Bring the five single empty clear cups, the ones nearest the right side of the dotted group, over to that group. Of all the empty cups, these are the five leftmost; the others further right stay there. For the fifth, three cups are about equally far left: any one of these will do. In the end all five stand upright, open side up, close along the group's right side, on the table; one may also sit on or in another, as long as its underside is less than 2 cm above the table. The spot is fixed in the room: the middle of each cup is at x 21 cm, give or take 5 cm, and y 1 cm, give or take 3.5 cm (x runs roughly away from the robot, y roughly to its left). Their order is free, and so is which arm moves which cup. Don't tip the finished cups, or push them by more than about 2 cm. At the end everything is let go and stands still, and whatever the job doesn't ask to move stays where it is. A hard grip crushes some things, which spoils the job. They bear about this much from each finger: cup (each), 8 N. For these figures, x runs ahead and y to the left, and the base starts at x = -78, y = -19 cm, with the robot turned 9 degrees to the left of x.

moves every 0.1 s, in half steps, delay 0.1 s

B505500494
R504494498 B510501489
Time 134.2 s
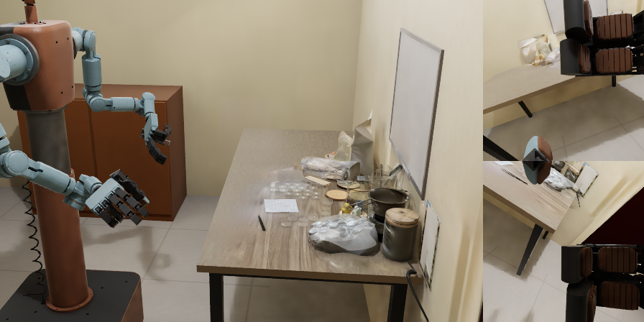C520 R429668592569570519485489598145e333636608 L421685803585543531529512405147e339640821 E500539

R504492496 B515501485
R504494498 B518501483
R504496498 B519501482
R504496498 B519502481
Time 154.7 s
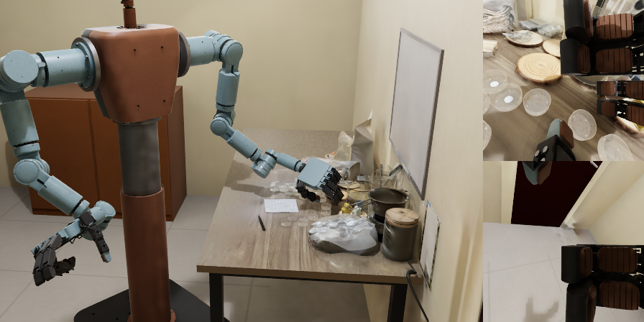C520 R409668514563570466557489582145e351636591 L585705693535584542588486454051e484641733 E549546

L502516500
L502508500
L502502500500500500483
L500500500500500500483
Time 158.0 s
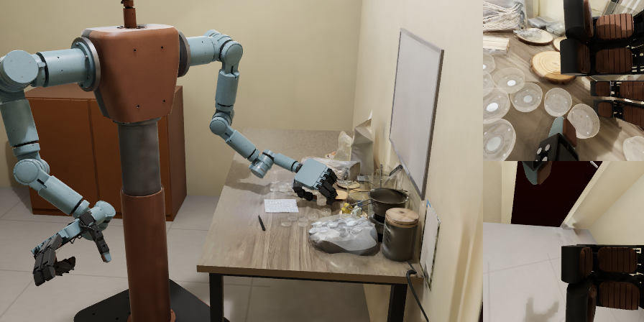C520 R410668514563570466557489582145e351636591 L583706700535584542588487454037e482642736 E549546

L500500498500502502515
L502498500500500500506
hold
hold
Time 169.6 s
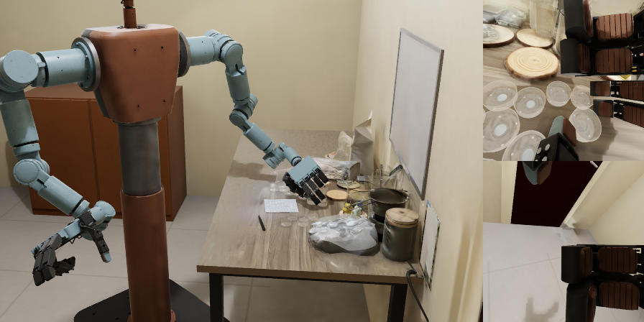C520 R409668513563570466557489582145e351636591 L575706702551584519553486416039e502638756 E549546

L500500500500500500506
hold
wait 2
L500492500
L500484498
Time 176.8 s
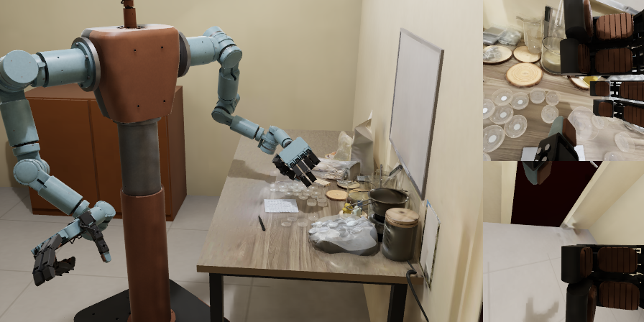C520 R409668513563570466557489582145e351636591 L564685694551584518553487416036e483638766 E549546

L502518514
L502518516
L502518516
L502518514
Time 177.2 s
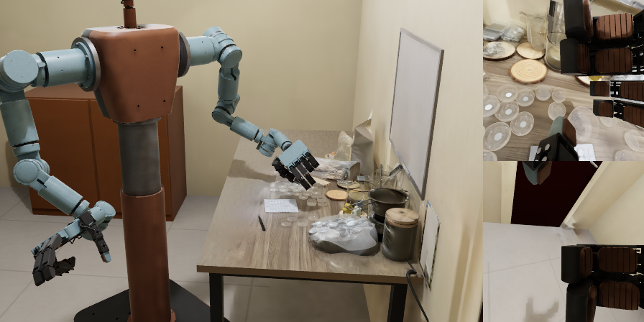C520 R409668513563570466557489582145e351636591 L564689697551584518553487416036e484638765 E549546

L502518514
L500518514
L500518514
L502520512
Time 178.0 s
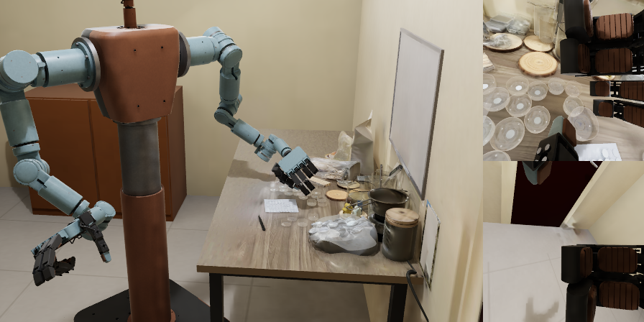C520 R409668513563570466557489582145e351636591 L564698703551584519553487416036e487638764 E549546

L500524502
L500524500
L500522500
L500522498
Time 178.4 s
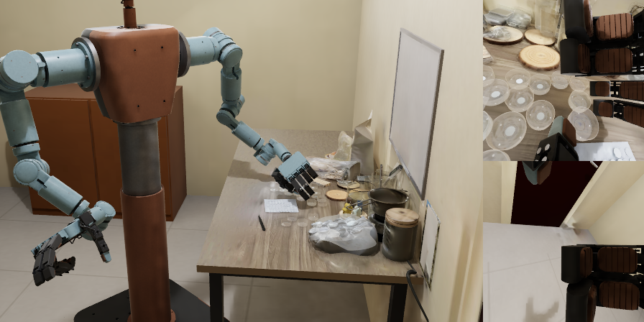C520 R409668513563570466557489582145e351636591 L564703704551584519553487416036e489639762 E549546

L500516498
L500508500
L500502500500500498515
L500500500500500498515
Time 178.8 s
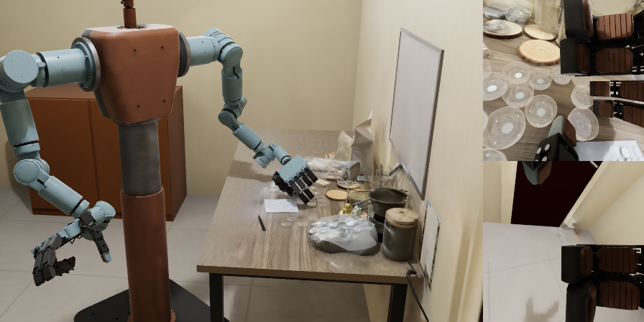C520 R409668513563570466557489582145e351636591 L564706704551584519553487416041e490639760 E549546

L500500500500500500507
hold
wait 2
L500492500
L500484500
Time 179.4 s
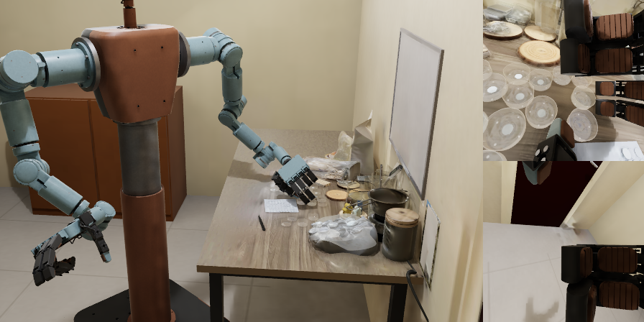C520 R409668513563570466557489582145e351636591 L564705703552584518552486416047e490639760 E549546

L500480498
L500482500
L500482490500496500505
L501482478500492500505
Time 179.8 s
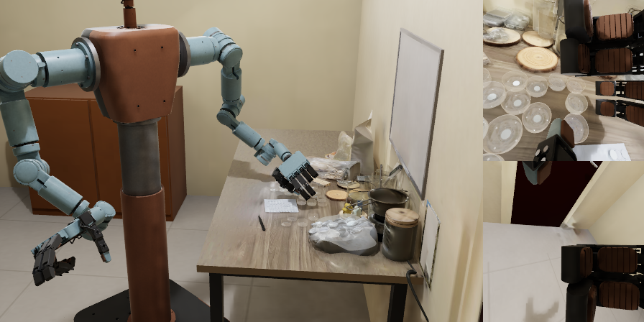C520 R409668513563570466557489582145e351636591 L565700702551584518553486417049e487639761 E549546

L501478468500486500500
L503476464500480500500
L501474462498474500500
L501472460498470500500
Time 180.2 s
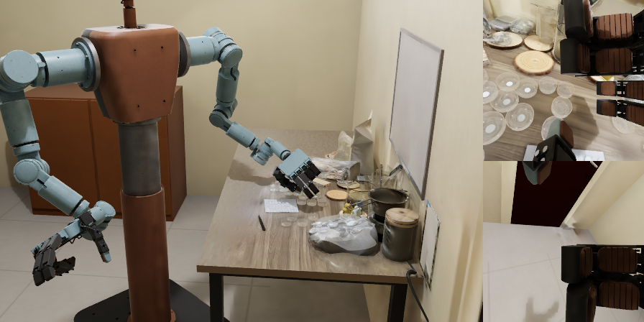C520 R409668513563570466557489582145e351636591 L565695694548584526565486426050e478640755 E549546

L501472458500470500500
L501472460500468500500
L501472460498468500500
L501474458498468500500
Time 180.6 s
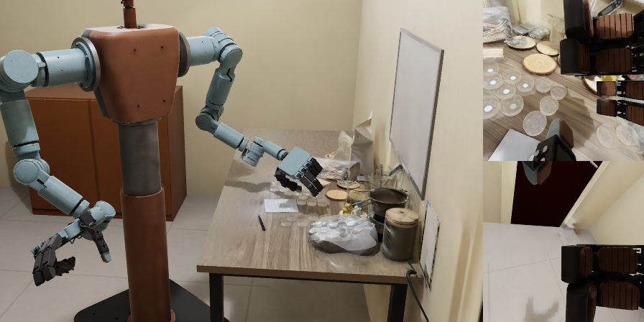C520 R409668513563570466557489582145e351636591 L566691688541584536580486441050e467639744 E549546

L501478466498474500500
L499484472498478502500
L498490486498488502500
L498496494
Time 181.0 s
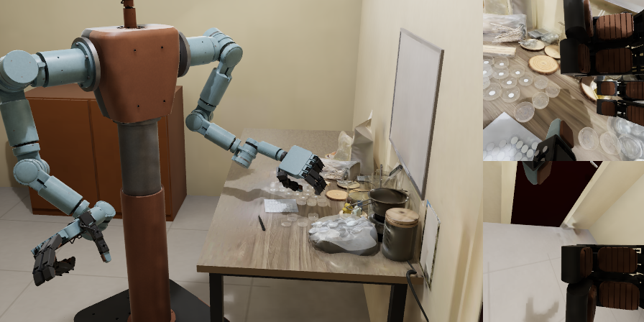C520 R409668513563570466557489582145e351636591 L566686680534584542589486457050e460636728 E549546

hold
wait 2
L504510494
L508518488
L508520486
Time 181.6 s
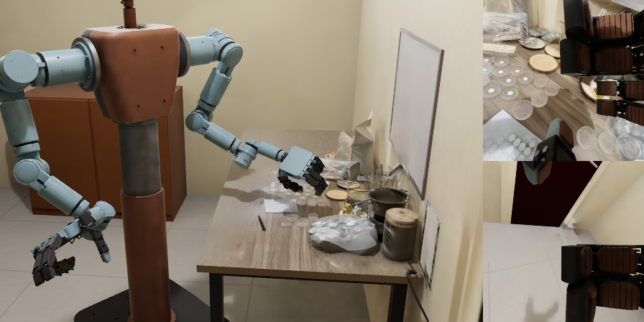C520 R409668513563570466557489582145e351636591 L567689680533584543590486458050e461636726 E549546

L508518486
L508518486
L508520484
L508520486
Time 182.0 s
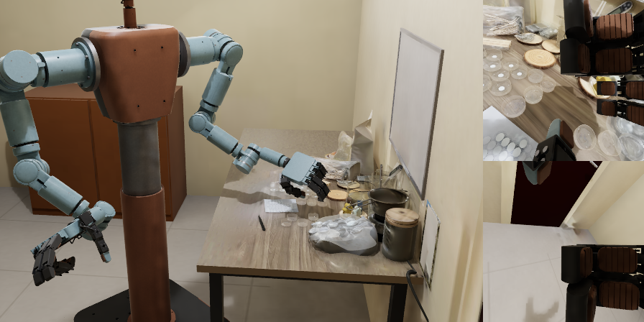C520 R409668513563570466557489582145e351636591 L569693677533584544589486457051e464636722 E549546

L508520486
L508520488
L508520488
L508522488
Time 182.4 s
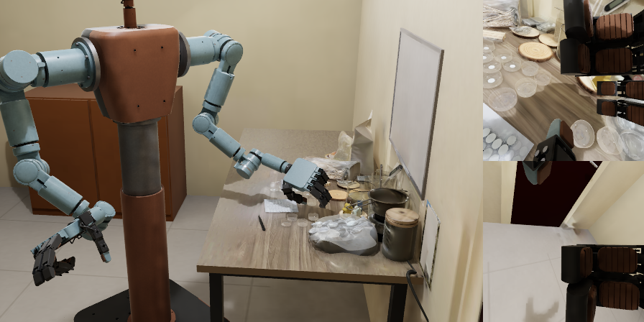C520 R409668513563570466557489582145e351636591 L570697675533584543590487458051e468636719 E549546

L506522490
L504524494
L502524496
L502524498
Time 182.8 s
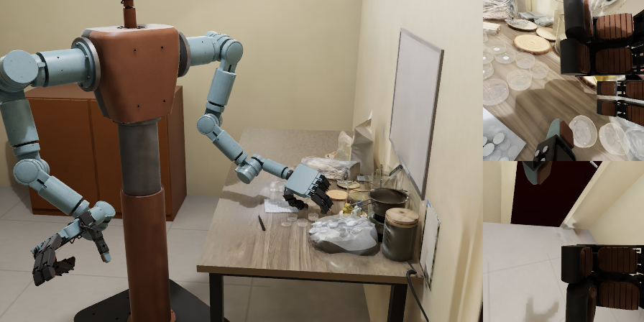C520 R409668513563570466557489582145e351636591 L571703673533584543590487458051e472636716 E549546

L502524500
L500516500
L500508498
L498504494
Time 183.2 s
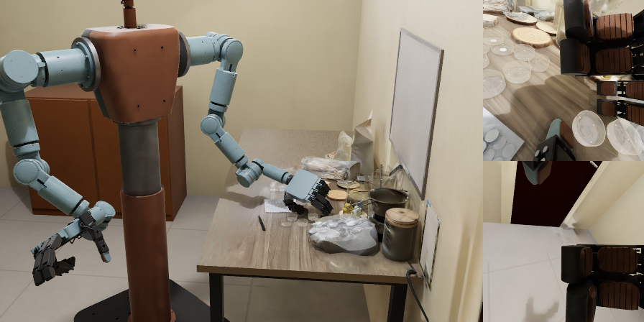C520 R409668513563570466557489582145e351636591 L571707673533584543590487458051e475636715 E549546

L494500490
L494500488
L496500490
L498500494500500500483
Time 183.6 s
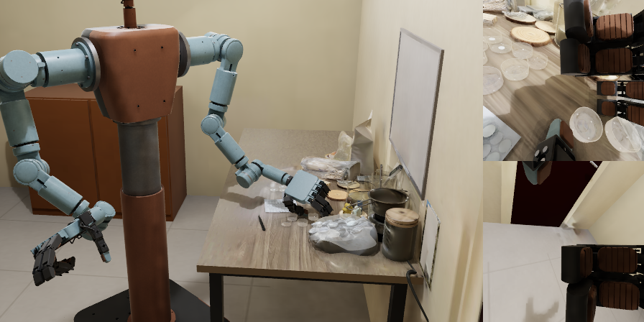C520 R409668513563570466557489582145e351636591 L571707671533584543589486457051e475636714 E549546

L498500498500500500483
hold
hold
hold
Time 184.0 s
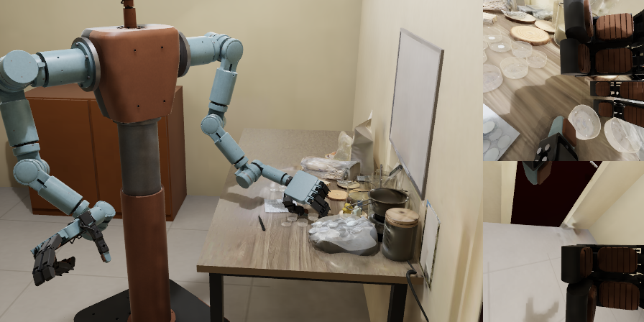C520 R409668513563570466557489582145e351636591 L571707671533584543590487457037e475636714 E549546

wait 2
L500488500
L500478500
L502474500
L500474502
L507468526
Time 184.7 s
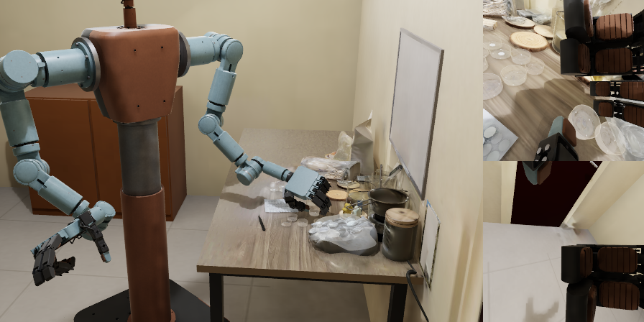C520 R409668513563570466557489582145e351636591 L571702671534584542590486458037e473636716 E549546

L515462552
L522450571502504498500
L524446583
L524444587504504496500
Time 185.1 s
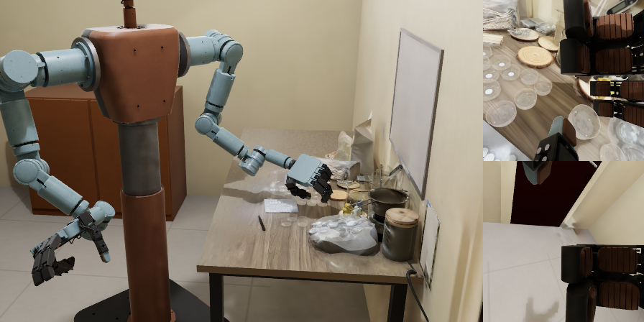C520 R409668513563570466557489581145e351636591 L575691684533585541589486457037e470638729 E549546

L526440585502504496500
L523450570504504498500
L517464556504504498500
L511480530
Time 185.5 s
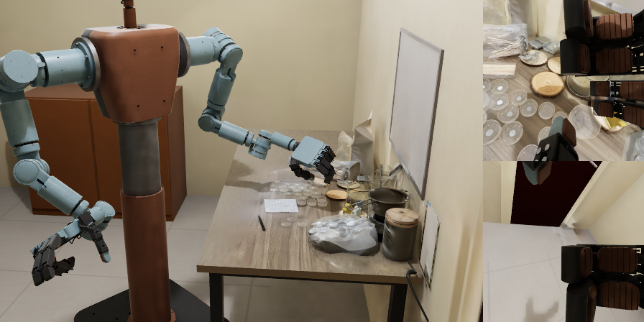C520 R409668513563570466557489581145e351636591 L579682697535584541588486454037e471640745 E549546

L504496508
hold
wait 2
L502508506
L504516514
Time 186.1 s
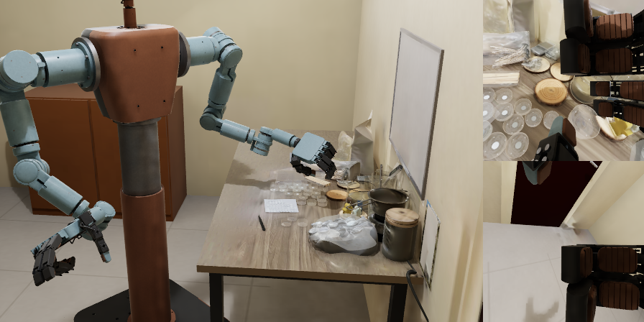C520 R409668513563570466557489582145e351636591 L580681701536583542587486454037e472640749 E549546

L506518514
L508520514
L508520514
L506520514
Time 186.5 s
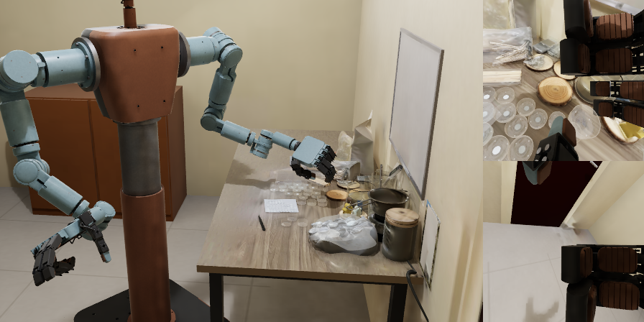C520 R409668513563570466557489582145e351636591 L581685704535584542588486454037e473640748 E549546

L506520512
L506520512
L506520512
L506520512
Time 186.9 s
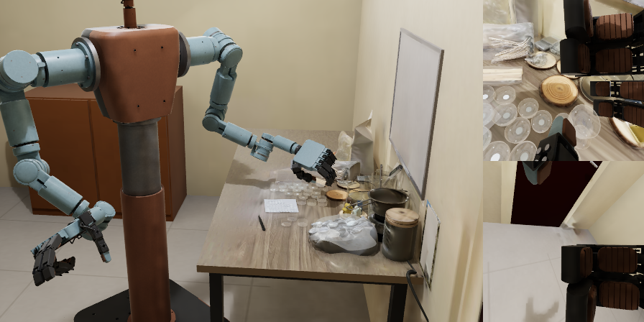C520 R409668513563570466557489582145e351636591 L582691707535584542588486454037e475641748 E549546

L506520510
L506522510
L504522508
L504524506
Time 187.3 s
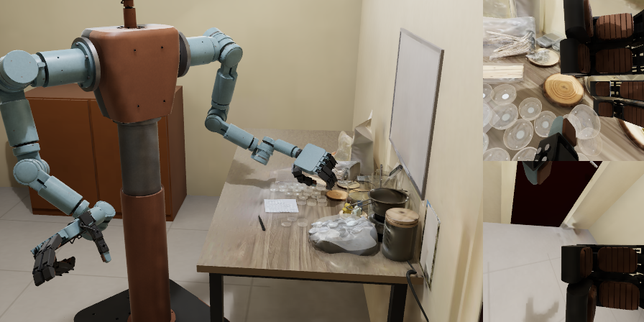C520 R409668513563570466557489582144e351636591 L583695709535584542588486454037e477641747 E549546

L502524504
L500524500
L500524500
L500524500
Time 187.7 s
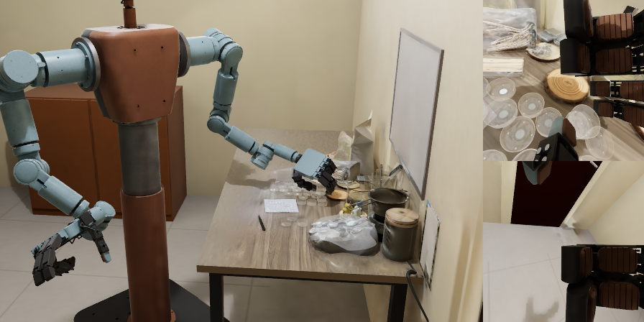C520 R409668513563570466557489582144e351636591 L583701710535584542588487454037e480642745 E549546

L500516500
L502508500
L502504500500500500522
L500500500500500500522
